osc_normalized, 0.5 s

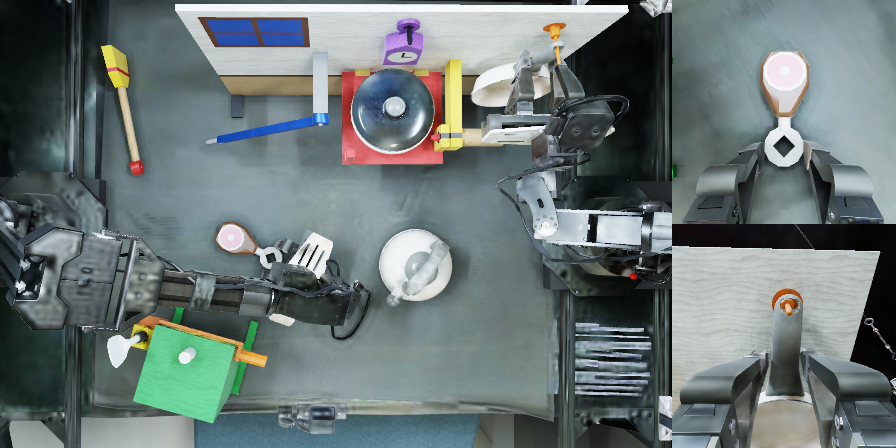R 230 -271 249, 100 2 -9, 2 -100 2, 25. L -42 91 14, 22 45 -87, 89 -45 0, 38. Camera 1 2 868, 2 -2 -100, 1 -100 2

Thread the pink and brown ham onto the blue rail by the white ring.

[-0.003, 0.002, -0.003, 0.000, 0.000, 0.000, -0.31, 0.000, 0.000, 0.000, 0.000, 0.000, 0.000, 0.32]
